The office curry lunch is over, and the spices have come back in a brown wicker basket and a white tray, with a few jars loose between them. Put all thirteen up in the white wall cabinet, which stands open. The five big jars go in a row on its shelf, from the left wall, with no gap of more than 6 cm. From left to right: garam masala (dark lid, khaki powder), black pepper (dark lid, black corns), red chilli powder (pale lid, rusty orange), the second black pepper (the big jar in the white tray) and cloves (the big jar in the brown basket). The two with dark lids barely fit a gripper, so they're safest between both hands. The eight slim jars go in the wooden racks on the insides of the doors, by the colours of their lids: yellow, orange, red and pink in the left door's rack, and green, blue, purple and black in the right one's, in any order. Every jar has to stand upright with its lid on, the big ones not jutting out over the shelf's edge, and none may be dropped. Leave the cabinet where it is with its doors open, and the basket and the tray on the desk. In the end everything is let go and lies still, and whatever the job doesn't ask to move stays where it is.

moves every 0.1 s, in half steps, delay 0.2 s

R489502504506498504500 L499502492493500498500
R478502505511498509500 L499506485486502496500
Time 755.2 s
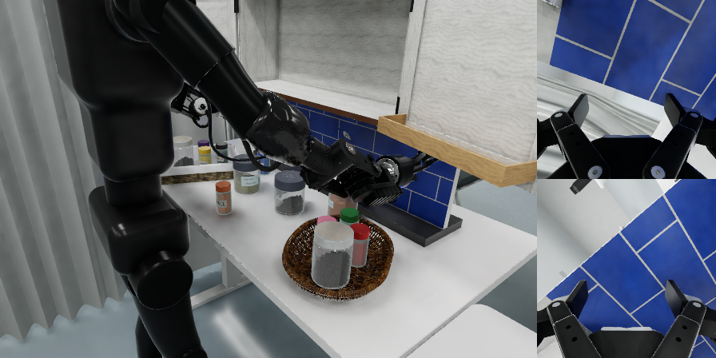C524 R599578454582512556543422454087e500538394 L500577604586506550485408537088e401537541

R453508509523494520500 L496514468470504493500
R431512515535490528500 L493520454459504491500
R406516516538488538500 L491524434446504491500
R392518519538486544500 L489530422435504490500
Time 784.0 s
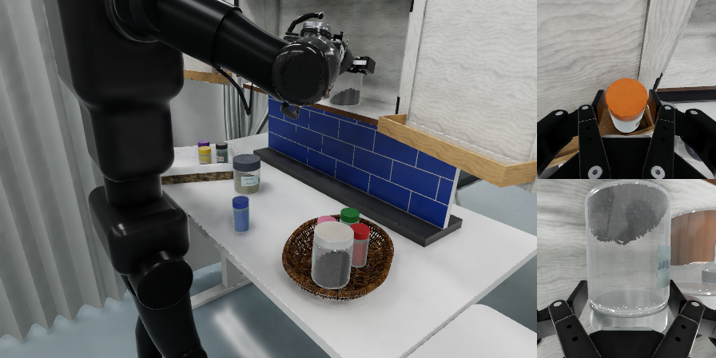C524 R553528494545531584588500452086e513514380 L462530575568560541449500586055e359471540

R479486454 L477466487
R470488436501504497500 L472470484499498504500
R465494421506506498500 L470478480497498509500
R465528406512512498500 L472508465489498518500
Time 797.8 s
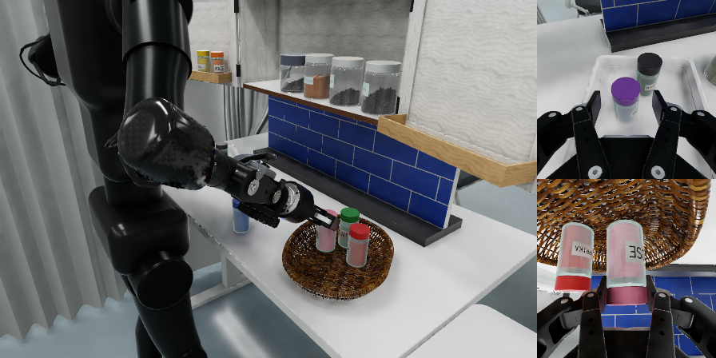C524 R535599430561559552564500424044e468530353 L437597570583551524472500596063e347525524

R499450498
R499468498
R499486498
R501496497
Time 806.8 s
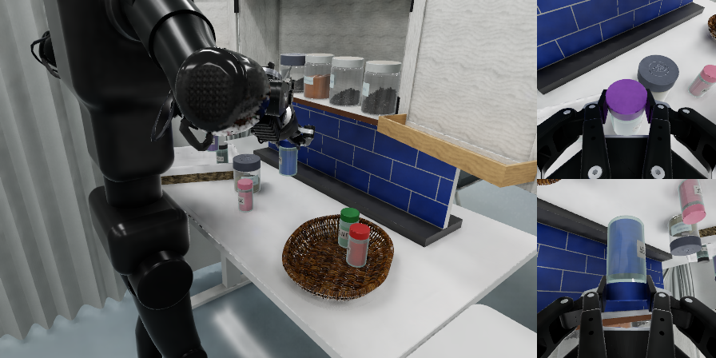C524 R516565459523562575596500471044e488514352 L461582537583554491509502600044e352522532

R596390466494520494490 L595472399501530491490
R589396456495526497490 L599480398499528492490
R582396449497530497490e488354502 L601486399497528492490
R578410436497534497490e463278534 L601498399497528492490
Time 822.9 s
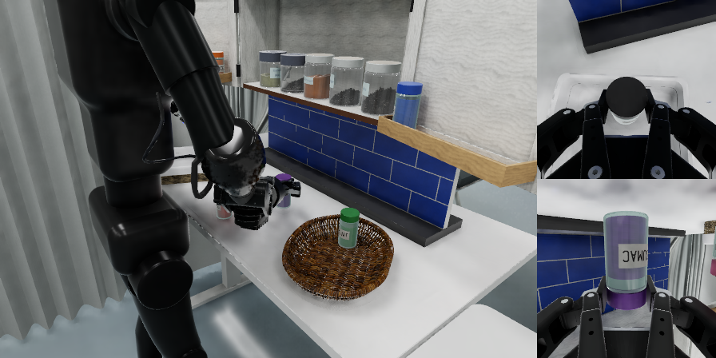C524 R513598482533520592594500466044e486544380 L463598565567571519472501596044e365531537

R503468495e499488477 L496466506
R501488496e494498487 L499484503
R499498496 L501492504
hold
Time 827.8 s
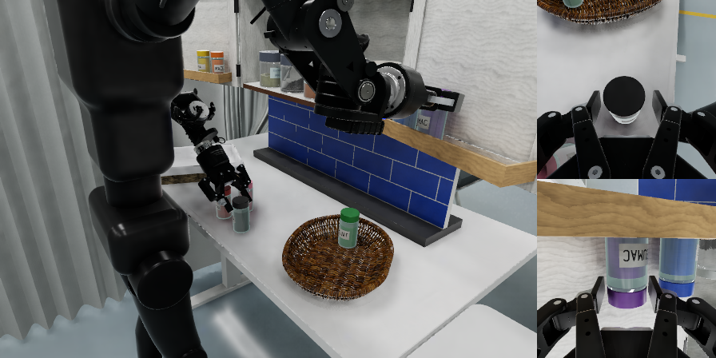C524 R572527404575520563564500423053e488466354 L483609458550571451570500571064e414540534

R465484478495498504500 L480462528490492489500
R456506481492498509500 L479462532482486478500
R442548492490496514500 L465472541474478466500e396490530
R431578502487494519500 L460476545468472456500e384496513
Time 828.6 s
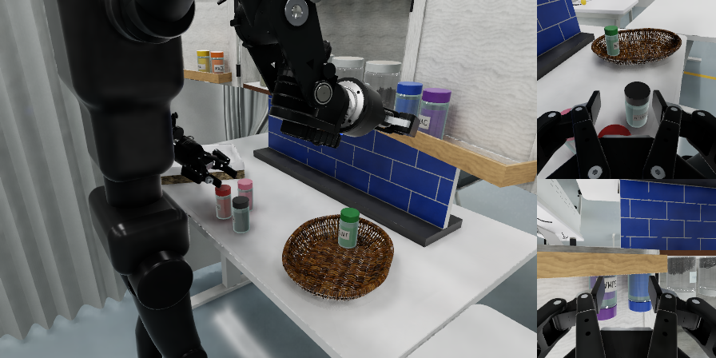C524 R552545404565538566571501430053e489467354 L474595472585525454549495587064e387539539

R483626569504480501506 L460532532488480489500
R487626570506482500500 L475524519494486496500e461518458
R489624575507486496500 L490508508497494497500e466512469
R488624578509488495500 L492506501
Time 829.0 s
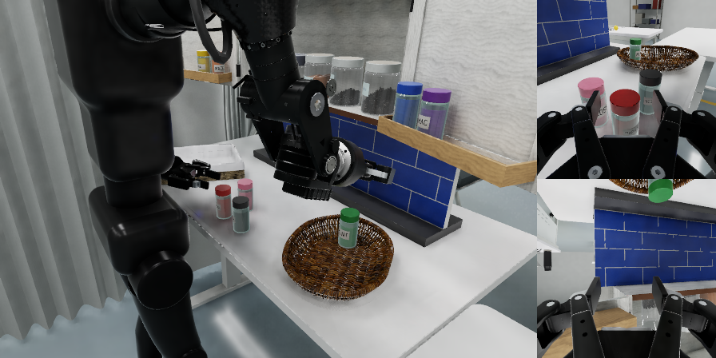C524 R548570415555538575580501440062e495491352 L466600479593513465535498594064e377542532

R484612573509490495500
R484600566509492495500e481628544
R489570550507496496500e475594534
R491550528 Le485502488
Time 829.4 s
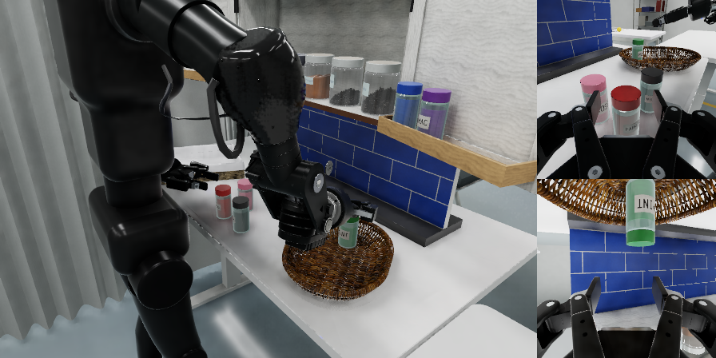C524 R547592429550531580585499447062e496515358 L465601479593513466534500594064e374544529

R496522512 Le485502488
R500504506 L496504499
hold
hold
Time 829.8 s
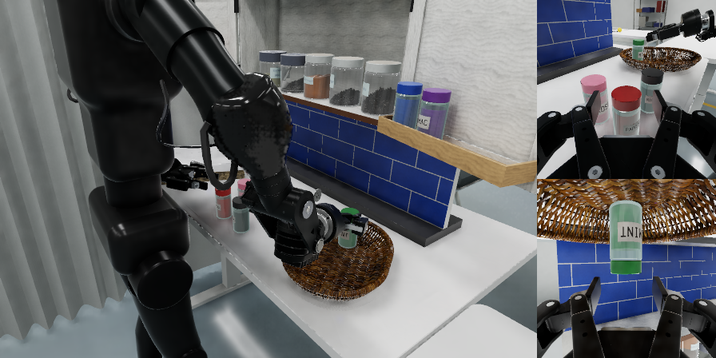C524 R545598432551531581585500447062e493525362 L464601479593513466534500594064e373544528

hold
hold
hold
hold
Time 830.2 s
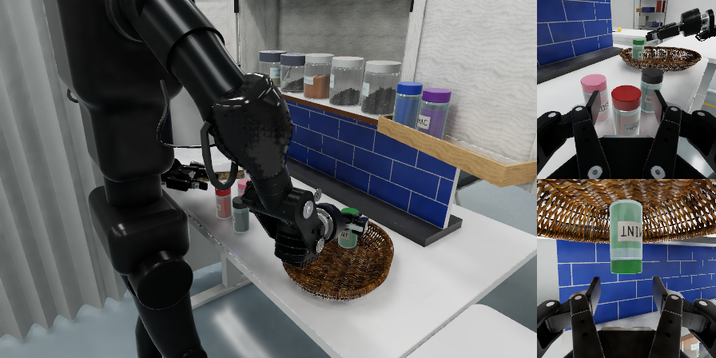C524 R545598432551530581585500447062e493525362 L465601479593512466534500594064e373544528

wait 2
R504510507 L509510497
R509520516 L517520494
R515532527 L531528492
R519540532 L536536488
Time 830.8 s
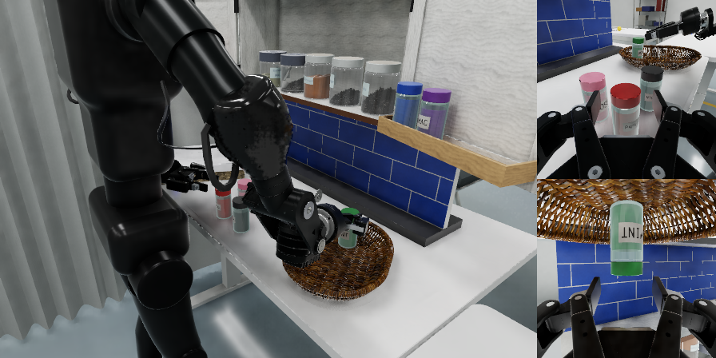C524 R546600433550530581585500447062e493528364 L466603479593513466534500594064e374546526

R516536530 L535532486
R513530527e487540538 L530526488
R508518518e485530524 L521516493
R501514510 L513508494
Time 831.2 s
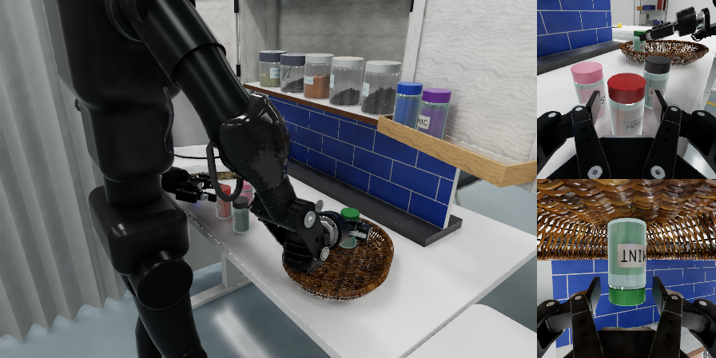C524 R549606438550530581585499447062e493534370 L471609477593513466534500594064e380550522

R498510501501500502460 L505502496500500500460
R499504498500500500460 L502500499500500500460e494502494
R502500499500500500460 L502500499500500500460
R500500500500500500460 L500500500498500501460
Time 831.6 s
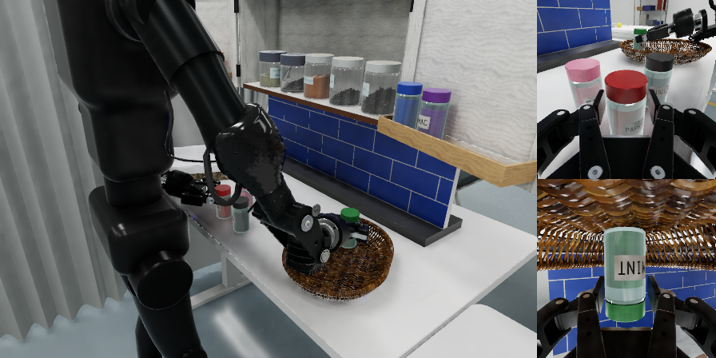C524 R550608440550530581585500447045e491537373 L473611477593513466534499594045e382551520

R502500499500500500460 L500500500500500500460
R502500499500500500460 L501500502500500500460
R500490500 L501492502
R500482500 L501484502
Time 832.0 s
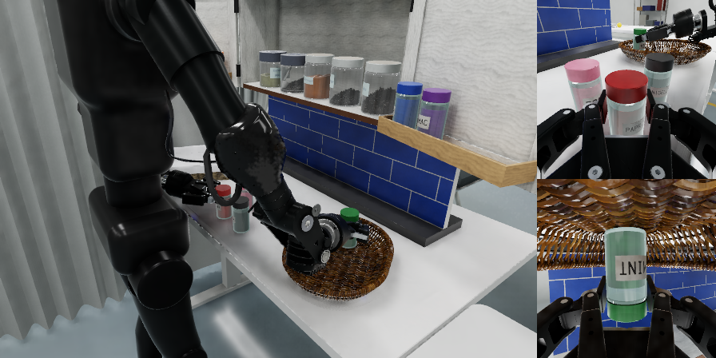C524 R550608440550530581585500447045e492537373 L473611476593513466534500594045e381551520

R499464496 L500460500
R498450494 L498444501
R498438494 L499434503
R497436492 L497434505
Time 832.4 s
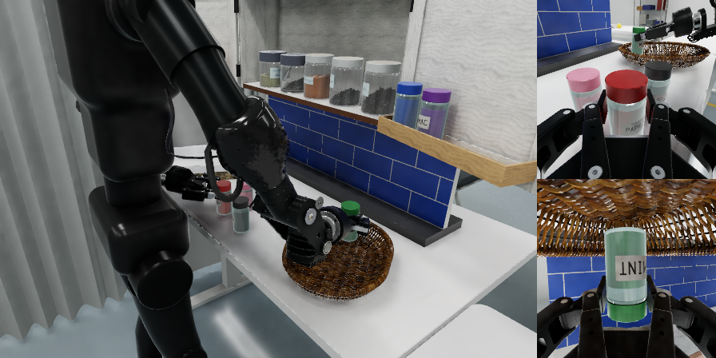C524 R550601441550530581585500447045e493532368 L474604476593513466534500594045e378549523

R499452492e499464465 L497450503
R502468493e494478477 L497466503
R498488494 L499486503
R497498497 L501494502
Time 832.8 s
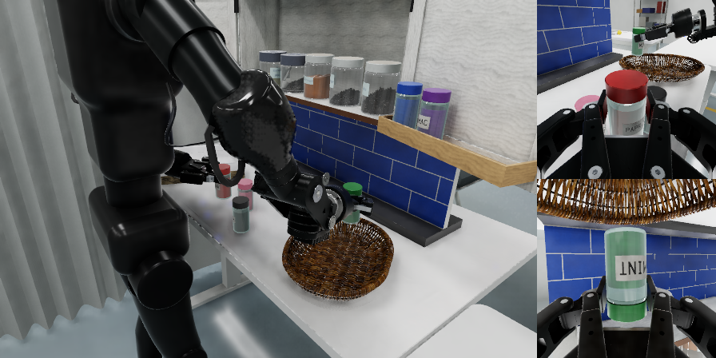C524 R550591441550530581585500447045e494525362 L473594476593513466534500594045e375545528

R499502496
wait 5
R499490492 L498488513
R499480485 L494480527
R497458467497502503490 L487458561501498504490
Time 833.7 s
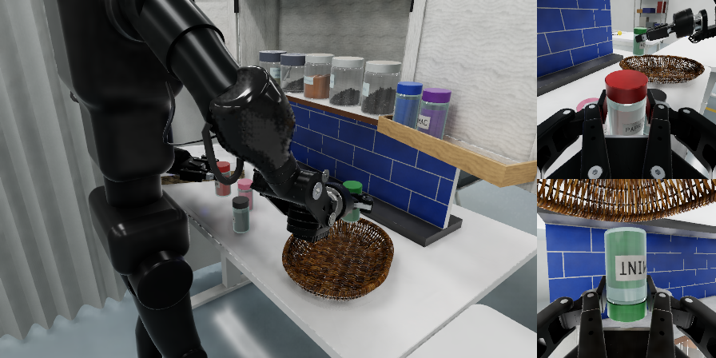C524 R550590440550530581585500448045e494522359 L473593477593513466534501594045e373542530

R495438453495502504490 L482440586
R497416435493504504490 L477424609502496506490
R496406425491506505490 L473418621502494506490
R497398421491506503490 L469412622504494507490
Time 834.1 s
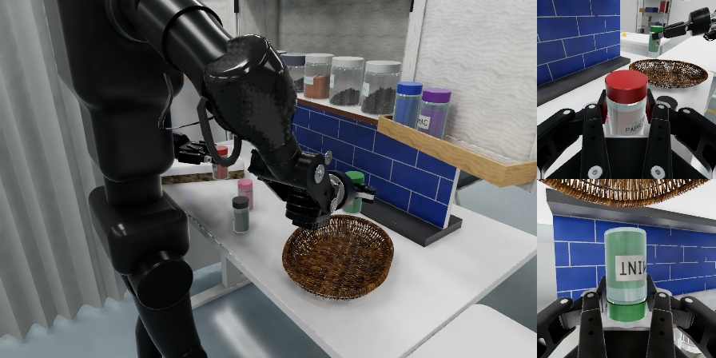C524 R549581434550532580585501447045e493511355 L471584489594515468532503595045e369533537

R499398422491506503490 L467414623505492509490
R502398423491510503490 L465412621505490509490
R504396425492512501490 L462414620505488509490
R509400425492514501490 L459414617506484511490
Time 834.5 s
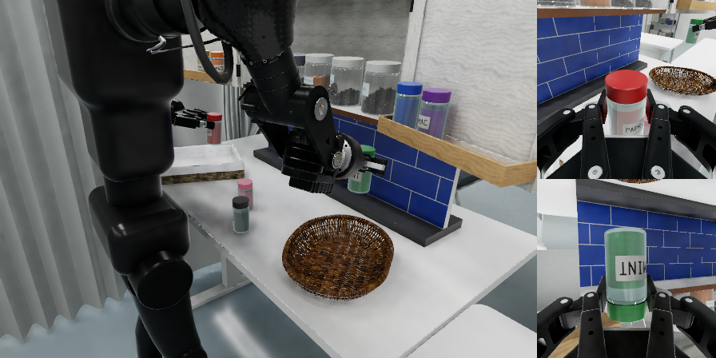C524 R549557417554537575581502441044e492481352 L464564516594520474525506597045e363504547

R517400425493514498490 L457414618508480510490
R528400427496516495490 L454416614508478510490
R538400430497518492490 L449418612509476508490
R553408438501520489490 L444420611510474505490
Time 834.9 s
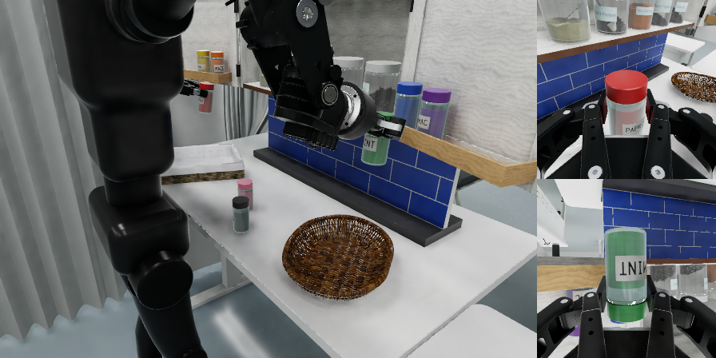C524 R552538403562539568574502432045e489459359 L455547539596527488511506599045e362476544

R567418442503522489490e453482486 L439426613510472505490
R578442457505520490490e466510469 L439428613510468499490
R592450473508516487490 L439428613511466496490e477466449
R582484485508514493490 L446436617512464492490e464492461
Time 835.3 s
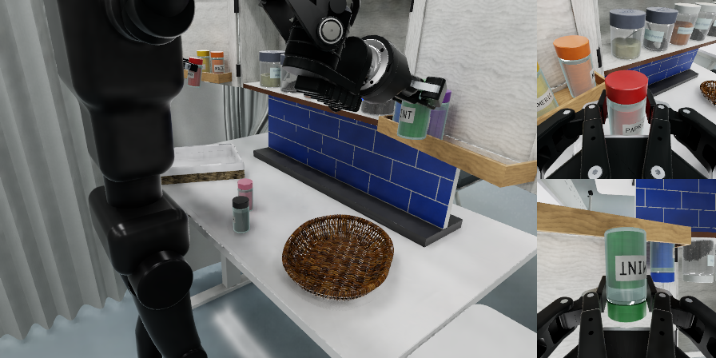C524 R564523391573535558563498422045e484453360 L444532561596528509490503599045e363459535

R566508491506512498490 L461430623513464483490
R539534497504506499490 L481456620509464482490
R523550499 L497478617508466485490
R508552499 L511508583503476489490e487550532
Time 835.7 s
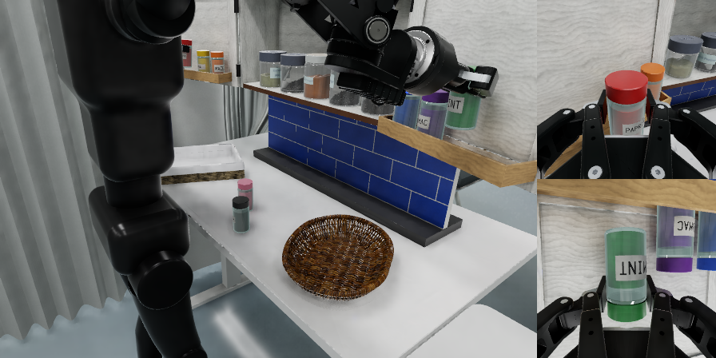C524 R578522388579530554557499418045e485459356 L435521585591519535464498593045e359458531

R504540501 L512530555501486491490e491554535
R500528500 L514538523501496491490
R500520500 L507546508
R501510497500502500514 L503540501
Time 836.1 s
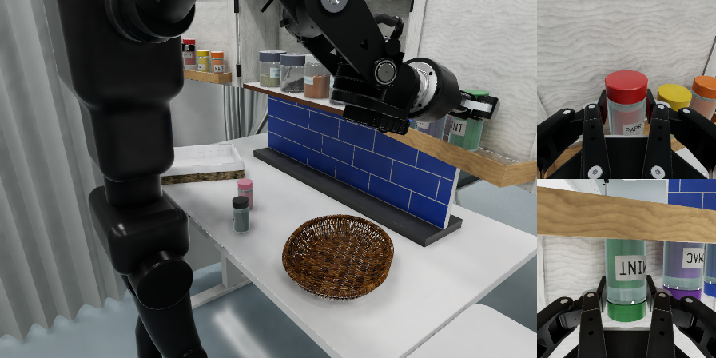C524 R579531389579530554557499418045e488465354 L436525598588513547453499588045e358466536

R501504497501502502510 L499528503
R500502500502500499508 L499512503500498500514
L499506503500498500511
L500502500500500500509
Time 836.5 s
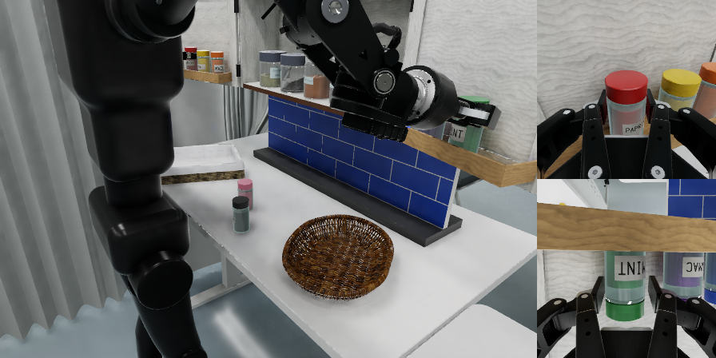C524 R579532389579530554557499418053e489467354 L437531598588513547453500588045e359470539

hold
hold
hold
hold
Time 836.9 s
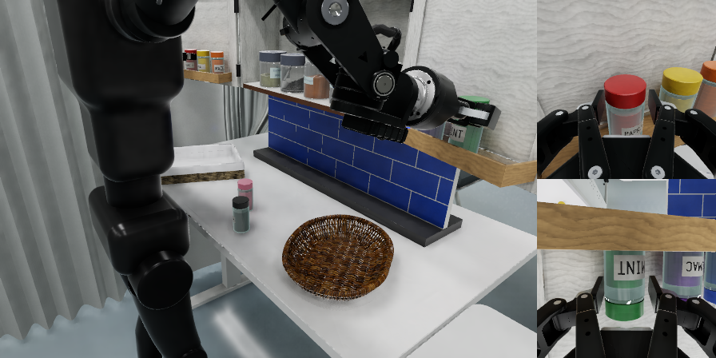C524 R579532389579530554556500417053e489466354 L437531598588512547453500588054e359470539

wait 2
R495492497 L493494498
R490486495 L487488494
R481472487 L477470489
R472464480 L469458483
R461472484495500504500 L465462472499502504500
R453484492494500506500 L469472458498504507500
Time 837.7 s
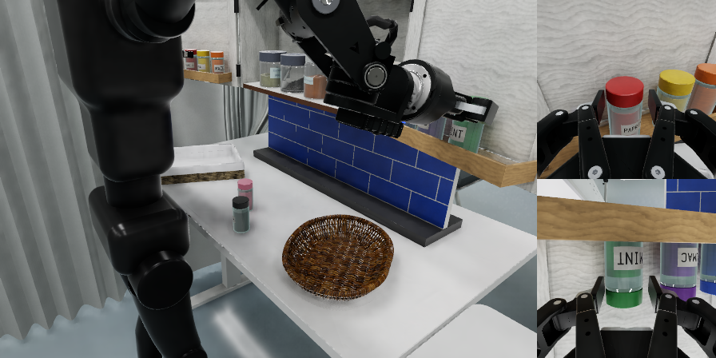C524 R575528386579529554556501417053e487462355 L433527595588513546453500588054e358466536

R441518511492496509500 L484504438493510511500e480478458
R429548526491494511500e489486504 L497534423489514516500e479490469
R420576546490492514500e499506496 L524550414490520514500
R425580561491490511500 L535568408491524516500
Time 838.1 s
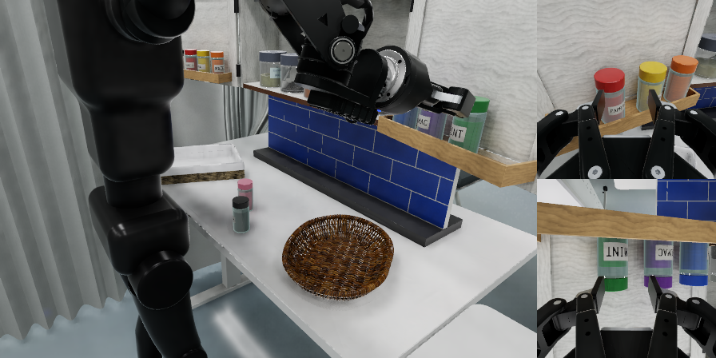C524 R563532387575538553558500419053e485457358 L429529583589524539460501592054e357461530

R425590571495486510500 L548582404490526514500
R426592575498484507500 L554584404493526511500
R426592582502482506509 L561584404494526506509
R427588583506482504509 L565582405494526502509
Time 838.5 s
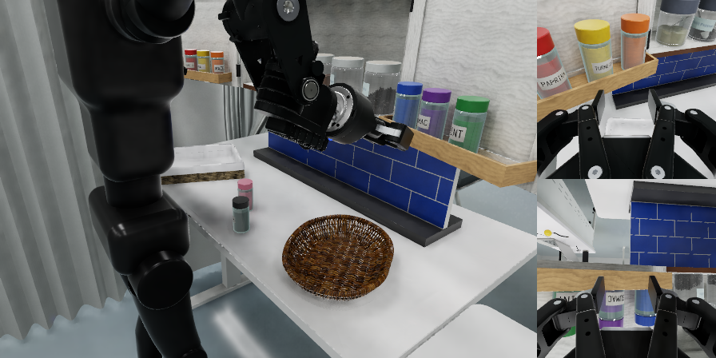C524 R548549400568545557565497424053e488464355 L437544565591535522476502597054e358465535

R422586583511480501506 L566582402495526497507
R420584582513480500500 L567580398496524493500
R417582578515482499500 L565582396495524491500
R414576577516482497500 L565582396494524489500
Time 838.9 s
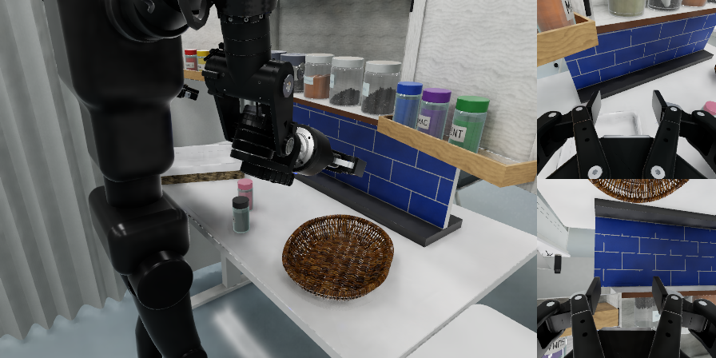C524 R533566416559542569576500435062e492483351 L450561546593535505494502600064e362481545

R407574575518482496500 L562580395494520489500
R405570576518484498500 L561578391496520487500
R401566575516486499500 L559576386496518487500
R396560575513486496500e429616513 L557576386496516487500
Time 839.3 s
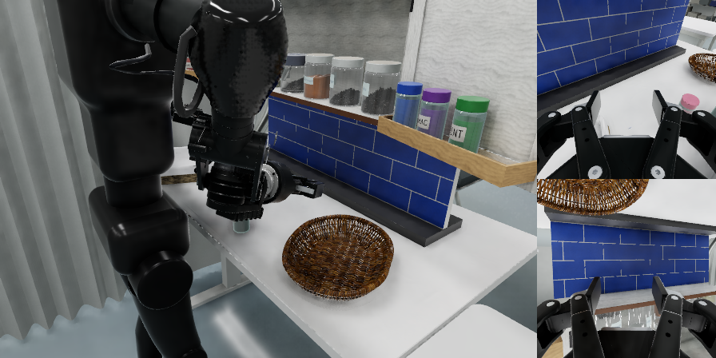C524 R516580431551532580584503446062e489508351 L462577526595528490510503599064e371505550

R391558572511488494500e410608515 L558572382497514486500
R389558566509494495500 L556570382499512485500
R399548563507496496500 L552562390497508486500e523616423
R412538559505496496500 L547554400498506488500e511602414
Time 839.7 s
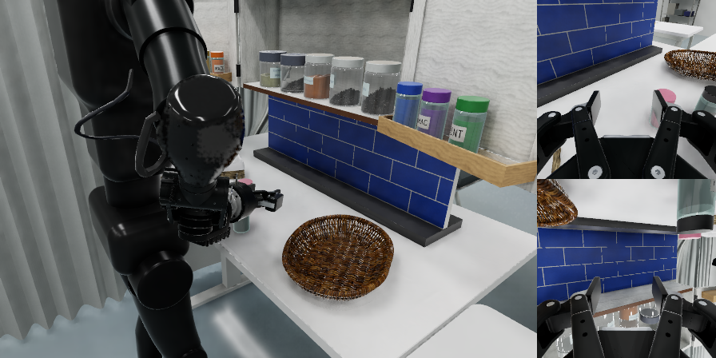C524 R495592445544523587589501455062e477528355 L472592504596519480521501598064e380528545

R438524542e425540523 L525544429496502495500
R461514528501500497500e430522511 L516526453497502497500
R482510508 L511508482
R492504503 L506500494e494508487
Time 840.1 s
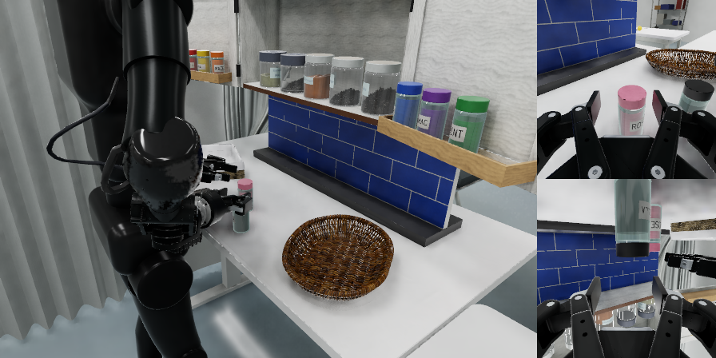C524 R482597454542520588590500457062e465539360 L479601489596514476524500597064e383543533

Le489504491
hold
hold
hold
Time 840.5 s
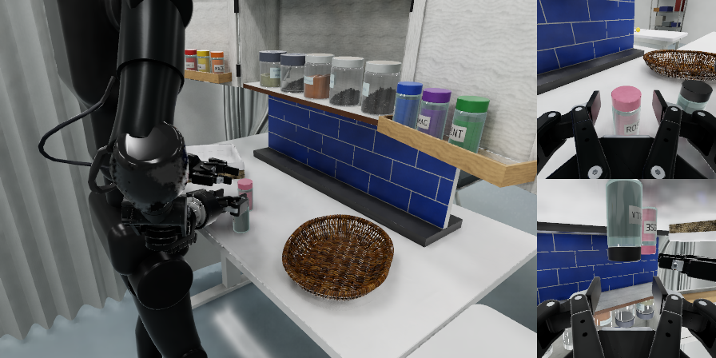C524 R480598455543520588590500456062e461540360 L479601488596513476524500597064e383545531

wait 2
R504510507 L511510501
R508520516 L518520498
R514530529 L530528494
R516536537e479530539 L537534490e527530461
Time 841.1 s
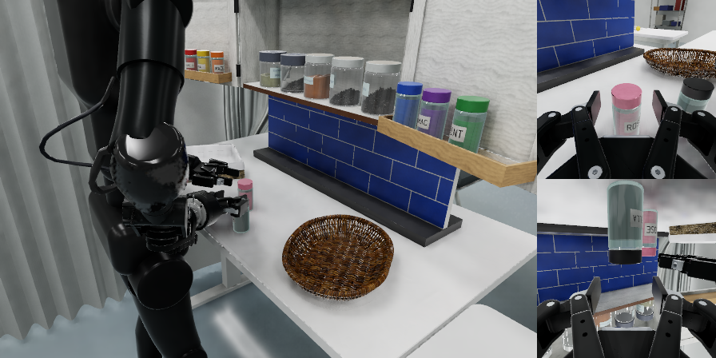C524 R481599455543520588590499456062e461540361 L480603489596513476524500597064e384546530

R516532537e475528538 L537532490e527528460
R511528528 L526530489
R506518519 L516518492
R507508515 L513508496
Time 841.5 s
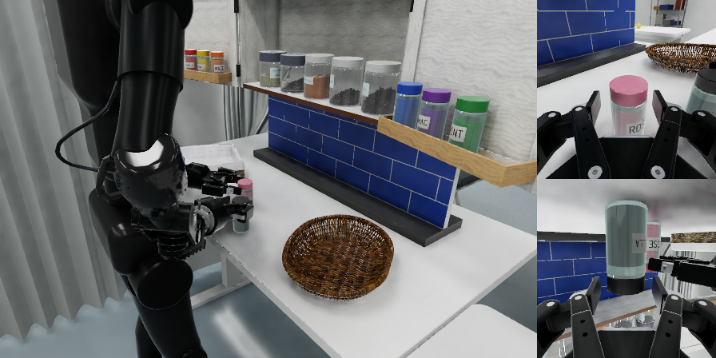C524 R484607461543520588590499457062e458546368 L487610487596513476524500597064e390551524

R503500509501500502460 L506502500500500500460
R502498506501500502460 L503500501500500500460
R501498502502500499460 L503498501500500500460
R502500499500500500460 L501498502500500500460
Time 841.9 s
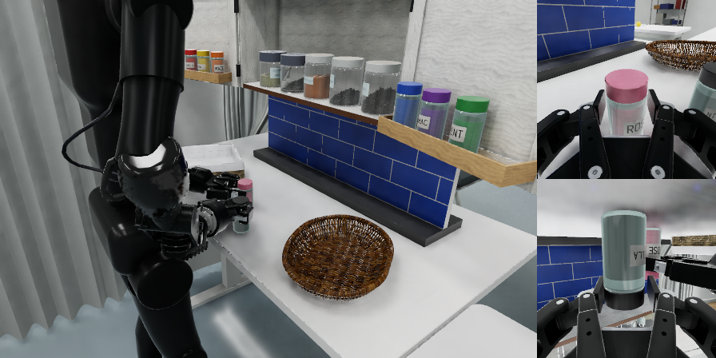C524 R484608463543521588590500456044e458547371 L488611486596513476524500597045e392552522

R501500502500500500460 L501498502499500498460
R501500502500500500460 L501498502499500498460
R501490502 L500490500
R501482502 L502482499
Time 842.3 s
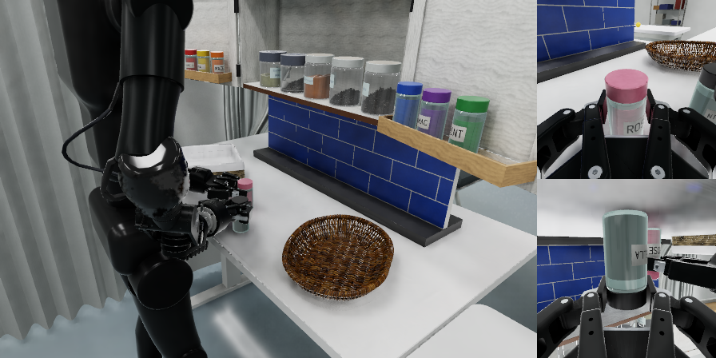C524 R484608463543520588590500456044e458547370 L488611487596513476524500597045e392552522

R499460498 L501460502
R499446496e487474462 L499446503
R499436496e484470459 L499434503e463478529
R498436494 L497434503e464478525
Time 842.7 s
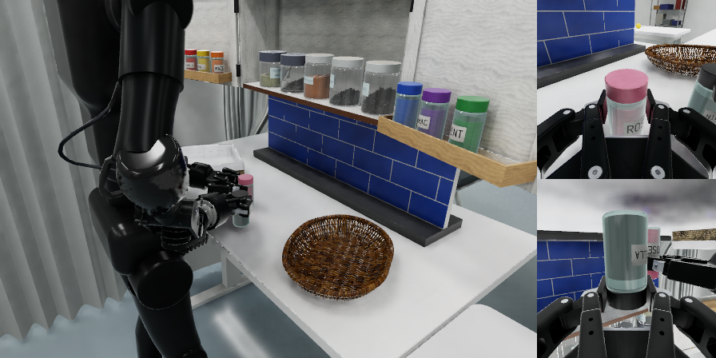C524 R485601463543520588590500457044e458544366 L489604486596513476524500597045e389550525

R499452496 L494452502
R501468496 L494468502
R499486498 L497486503
R499494498 L498496501
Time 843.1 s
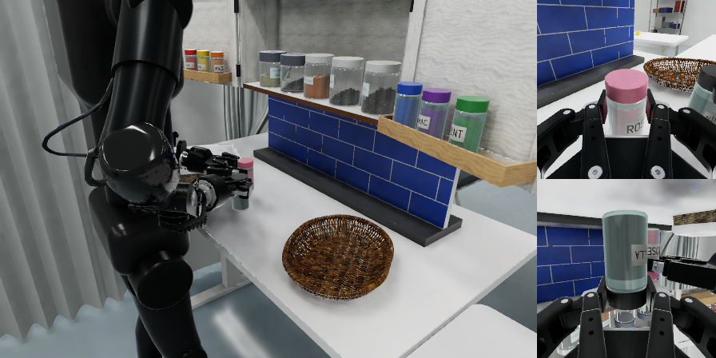C524 R485591463543520588590500456044e457540361 L489594486596513476524500597045e384547530

hold
hold
R509492489500504500490 L492492515
R520484478501508497490 L486484528501498502490
R538468456501516497490 L473462559499496504490
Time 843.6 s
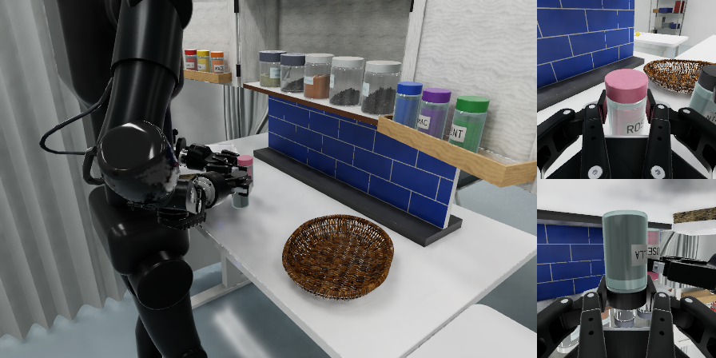C524 R485590462544520588590500456044e457538359 L488593487596513476524500597045e383544532

R552454441503522497490 L461448580499496504490
R565444423503528497490e472452459 L451434605502496506490
R573438415503530497490e465444459 L444426616501494508490
R573434408501532497490 L441422621503492508490
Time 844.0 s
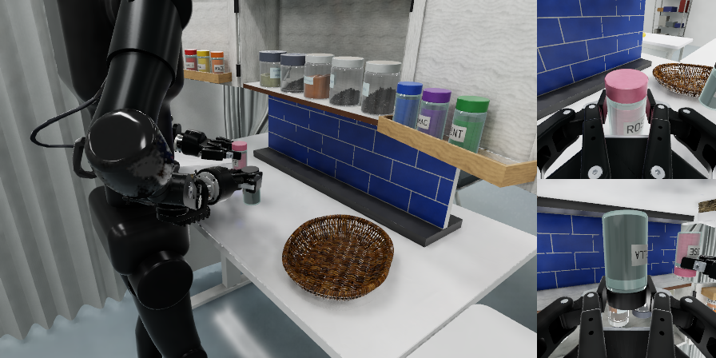C524 R496581452557517581582498443044e455532353 L482583501596516478522503598045e375532540

R573432408501530497490 L441422619503492509490
R573432408501528496490 L439422615503488509490
R573430410500528494490e472440473 L437420616505486509490
R571428411498526494490e465440478 L434424611504484511490
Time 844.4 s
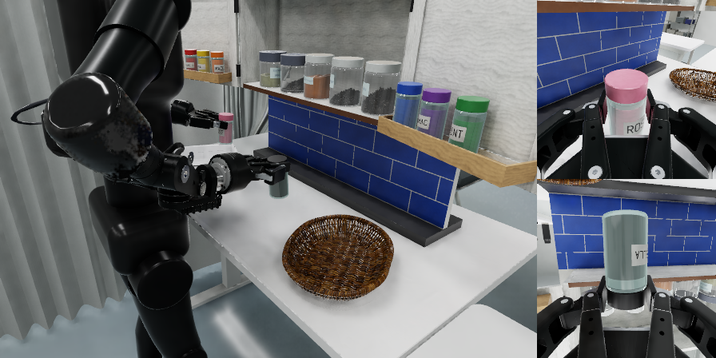C524 R512567433574514566567498426044e452521346 L471567524597521485514505599045e366508547

R568430408499528496490 L432424611506482513490
R567430410499524496490 L428424606506480511490
R568426414499522496490 L426426607506478511490
R568426414496520495490e500426487 L420430602505474509490
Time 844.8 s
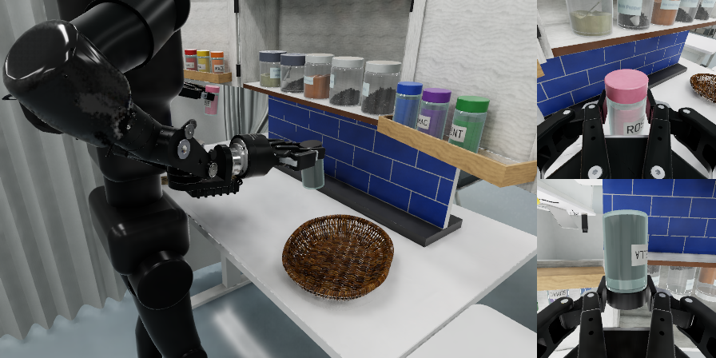C524 R528552414586510550550496414044e449508342 L458551546596527498501505600045e362481545

R569426416496518495490e489430493 L418430603507472508490
R571428409497518497490 L413434601508472506490
R571426415497514499490 L415430600511470503490
R577432420494508502490e497440503 L417432599514470497490
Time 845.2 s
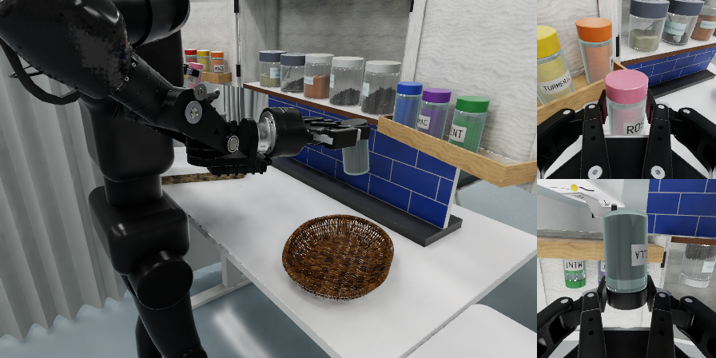C524 R543536395593507536536494407044e451494340 L442537566594531517481504598045e363461536

R583436422495506504490e482474504 L417432599515470493490e466486454
R597438419500508506490 L430438606513468489490e455508466
R609446430501504510490 L451432613515468482490
R614468456502498512490e558522496 L478454611511474484490
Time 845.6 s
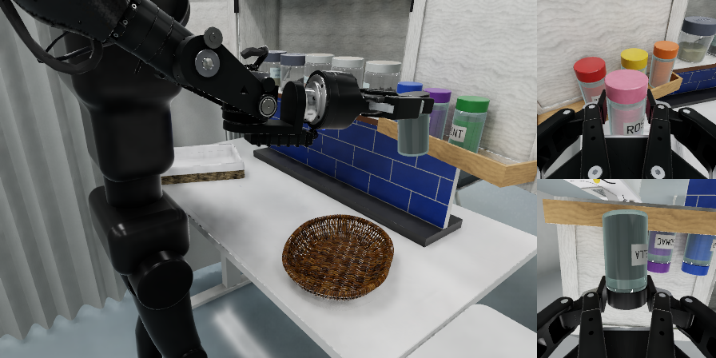C524 R558524381595510531532493405044e453485340 L426527583589528537462499592045e361456530

R613486471503496514490e573534499 L497480604507480483490
R585500489507498508490 L510512575504488486490e487558538
R556518498503498503490 L514538548501492491490e492558539
R525538504 L516542522502498493490
